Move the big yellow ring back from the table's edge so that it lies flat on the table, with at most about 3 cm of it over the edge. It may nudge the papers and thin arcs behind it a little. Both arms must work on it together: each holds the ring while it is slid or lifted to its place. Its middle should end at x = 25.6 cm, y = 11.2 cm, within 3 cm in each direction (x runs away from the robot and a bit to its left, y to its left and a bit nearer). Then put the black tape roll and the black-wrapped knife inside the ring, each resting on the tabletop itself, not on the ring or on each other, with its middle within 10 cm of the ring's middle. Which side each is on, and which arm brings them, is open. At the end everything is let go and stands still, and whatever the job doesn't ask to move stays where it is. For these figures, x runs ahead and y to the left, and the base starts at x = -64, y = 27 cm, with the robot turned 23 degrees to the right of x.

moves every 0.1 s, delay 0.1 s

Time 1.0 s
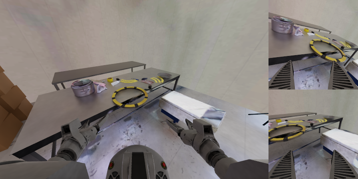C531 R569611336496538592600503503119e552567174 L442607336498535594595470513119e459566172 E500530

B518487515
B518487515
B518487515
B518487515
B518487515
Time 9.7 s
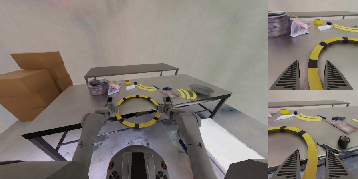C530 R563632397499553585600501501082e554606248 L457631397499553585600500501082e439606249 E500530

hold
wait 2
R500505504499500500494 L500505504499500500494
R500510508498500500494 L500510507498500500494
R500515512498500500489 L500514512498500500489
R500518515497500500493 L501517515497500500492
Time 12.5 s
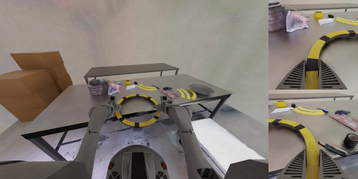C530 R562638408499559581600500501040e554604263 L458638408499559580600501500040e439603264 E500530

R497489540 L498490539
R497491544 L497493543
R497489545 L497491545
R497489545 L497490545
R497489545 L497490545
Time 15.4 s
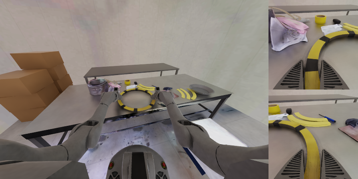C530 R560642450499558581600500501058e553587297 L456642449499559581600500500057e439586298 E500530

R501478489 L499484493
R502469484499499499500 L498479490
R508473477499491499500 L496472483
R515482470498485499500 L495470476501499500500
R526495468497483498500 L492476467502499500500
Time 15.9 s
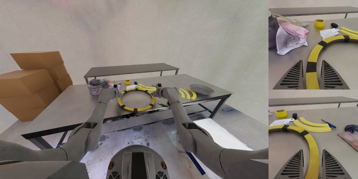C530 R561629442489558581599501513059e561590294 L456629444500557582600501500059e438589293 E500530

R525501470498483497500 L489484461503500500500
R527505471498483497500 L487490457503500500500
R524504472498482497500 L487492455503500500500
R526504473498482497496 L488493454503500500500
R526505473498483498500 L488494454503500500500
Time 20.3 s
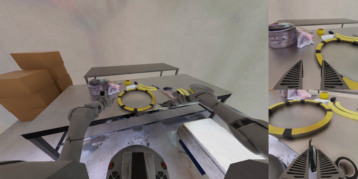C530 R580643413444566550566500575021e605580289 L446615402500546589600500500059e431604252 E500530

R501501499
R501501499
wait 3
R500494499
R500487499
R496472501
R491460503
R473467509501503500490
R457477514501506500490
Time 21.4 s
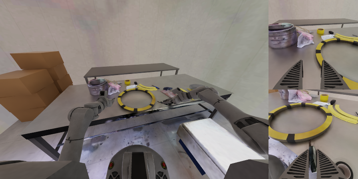C530 R578634414445567550567500574021e606580289 L446615402500546589600500500059e431604252 E500530

R443490513500507501490
R441494513500507501490
R440496513500507501490
R440497513500507501490
R440495514500507501490
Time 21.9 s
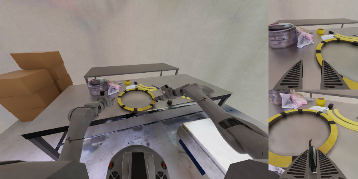C530 R551631422454567558578500562021e592585292 L446615402500546589600500500059e431604252 E500530

R440494514501506501490
R440493514501506501490
R440494514500507501490
R439494514500507501490
R439495514500506501490
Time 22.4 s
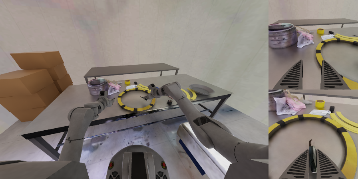C530 R527630428461567563585500552021e572588297 L446615402500546589600500500059e431604252 E500530

R443502513500505500490
R448509511500505500490
R461515509501503501490
R473518506
R487517504
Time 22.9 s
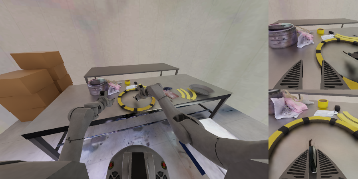C530 R504637434466567566589501545021e550585299 L446615402500546589600500500059e431604252 E500530

R492514502
R496509502
R497506502
R498503502
R498502501
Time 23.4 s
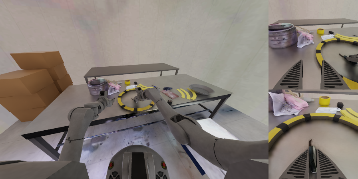C530 R502643434466567566589501545021e548585298 L446615402500546589600500500059e431604252 E500530

hold
hold
hold
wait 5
R500497501500500500522
R500496501500500500522
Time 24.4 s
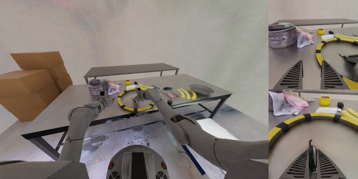C530 R501643434466567566589500545023e548585298 L446615402500546589600500500059e431604252 E500530

R502491498500500500517
R503487495
R508475491
R513464487
R531470488500504501506
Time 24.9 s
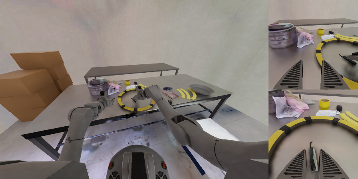C530 R504633432467567567589499545041e551586297 L446615402500546589600500500059e431604252 E500530

R546483488501506501506
R556497489501507500509
R557502490501508501507
R558505490500508501509
R557505490500507501507
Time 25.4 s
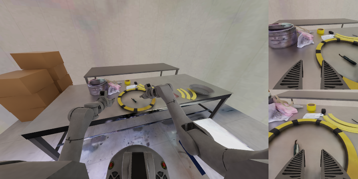C530 R530628428475564573594499533053e559592291 L446615402500546589600500500059e431604252 E500530

R557504490501507501509
R557504490501507500507
R555503491501507500509
R556501492502507501507
R555501492502507501509
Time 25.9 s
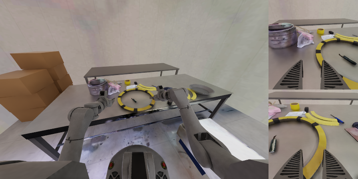C530 R559629425485562577598499520066e568597284 L446615402500546589600500500059e431604252 E500530

R555502492501507501507
R555501493501507501509
R556500493502507501507
R551499493502507501508
R548500493502506501506
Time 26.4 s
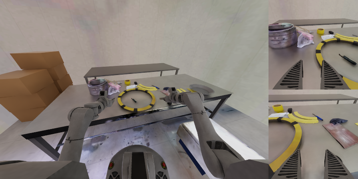C530 R585630422494560580600499508077e575599280 L446615402500546589600500500059e431604252 E500530

R536499495502504501506e517500492
R527501496501504500500e515499494
R521501497500503500500
R515500498
R507499499
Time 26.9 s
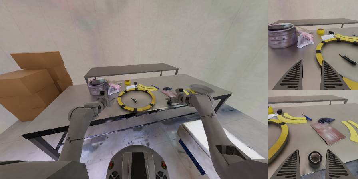C530 R600631421499559581600500501083e581599277 L446615402500546589600500500059e431604252 E500530

R502499499
hold
hold
R500498500
R500498500
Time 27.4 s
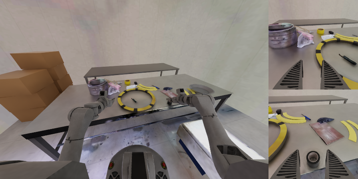C530 R601631420499559581600500501083e582599277 L446615402500546589600500500059e431604252 E500530

hold
hold
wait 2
R500505502
R500510503
R500517504498500500494
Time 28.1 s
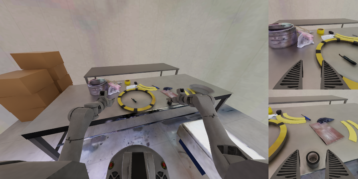C530 R602632421499558581600500501083e582599277 L446615402500546589600500500059e431604252 E500530

R498522504498500500494
R500518506499500499494
R500515505
R500511504499500500500
R499509503
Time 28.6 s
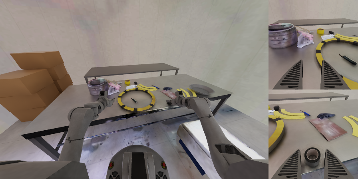C530 R602641423499561580600501501076e581599277 L446615402500546589600500500059e431604252 E500530

R498505503
R498503503499499499500
R499502502499499499463
R501502501500500499463
R501503500500500499482
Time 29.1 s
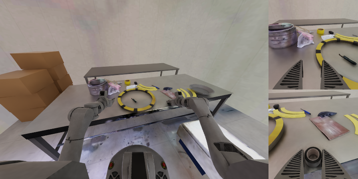C530 R601642424498561579600501501051e581598278 L446615402500546589600500500059e431604252 E500530

R500502500500500499488
R500502499499500499488
R500502499499500499487
R500502499
R500502499
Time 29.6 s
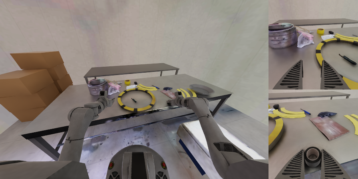C530 R601642424498561579600501501051e581598279 L446615402500546589600500500059e431604252 E500530

R500502499
R500502499
R498495500
R495488500
R485473504
R477460509
R460467515502497500490
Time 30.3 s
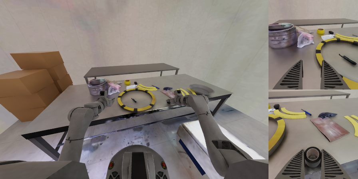C530 R598637424499562578600500501051e579597281 L446615402500546589600500500059e431604252 E500530

R448480518502496500490
R443490518501495501490
R443492519501495501490
R444495519501496501490
R443494519501496501490
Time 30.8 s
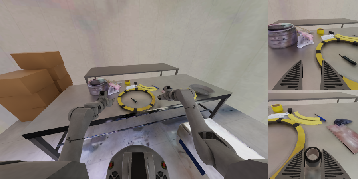C530 R572631431494562578600500508051e569595288 L446615402500546589600500500059e431604252 E500530

R443493520501495501490
R443492521501495500490
R444492521502496500490
R442491521502496501490
R443496520501496501490
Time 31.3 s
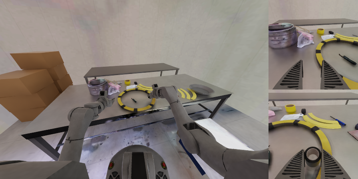C530 R544631439488562577599500516051e557590294 L446615402500546589600500500059e431604252 E500530

R445498519501496501490
R457507515502497501490
R469515512
R483518508
R489513505
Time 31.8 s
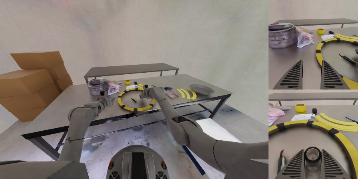C530 R524637445484562577598500521051e548584298 L446615402500546589600500500059e431604252 E500530

R495507504
R496504503e503499502
R497501503
R500500504
R500499503
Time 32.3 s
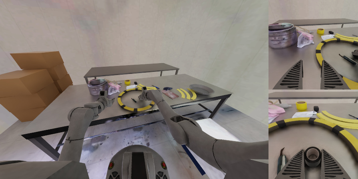C530 R522642446484561577598500521051e547584299 L446615402500546589600500500059e431604252 E500530

R499498502
R499498501
R499498501
R499498501
R499498501
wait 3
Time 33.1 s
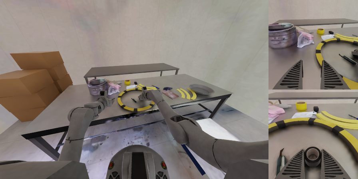C530 R521642447484561577598500521051e547584299 L446615402500546589600500500059e431604252 E500530

R499498500500499500522
R500497500500499500522
R501492497500500500517
R501488493
R503479485
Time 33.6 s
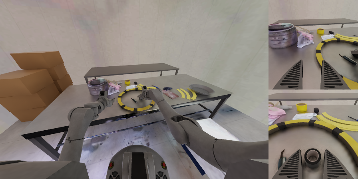C530 R521638446483560578598500521071e548585297 L446615402500546589600500500059e431604252 E500530

R506471479
R508466470503501501500
R509466462505501501500
R510474457505500501500
R511477457505500502500
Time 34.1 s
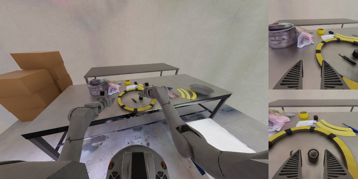C530 R524620432482555582598500521071e550593287 L446615402500546589600500500059e431604252 E500530

R511484465504500501500
R508490472503500501500
R506495482
R505498488501501500500
R504500494
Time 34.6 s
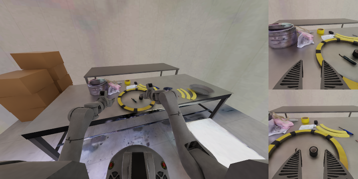C530 R526614421481550585598501521071e553599277 L446615402500546589600500500059e431604252 E500530

R503501497
R502500499
R502500499
R502500499
R502500499
R502500499
R502501500
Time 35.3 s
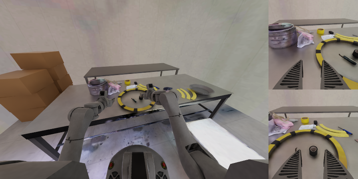C530 R527614420482549585598501521071e553600275 L446615402500546589600500500059e431604252 E500530

hold
hold
hold
hold
hold
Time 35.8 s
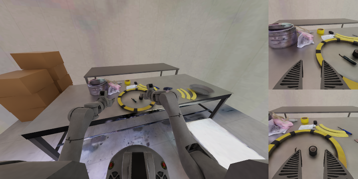C530 R527614420482549585598500521071e553600275 L446615402500546589600500500059e431604252 E500530

hold
hold
hold
hold
hold
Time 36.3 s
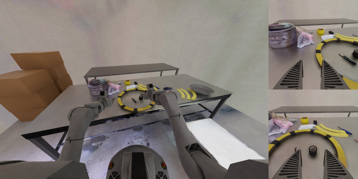C530 R527614420482550585598500521071e553600275 L446615402500546589600500500059e431604252 E500530

done
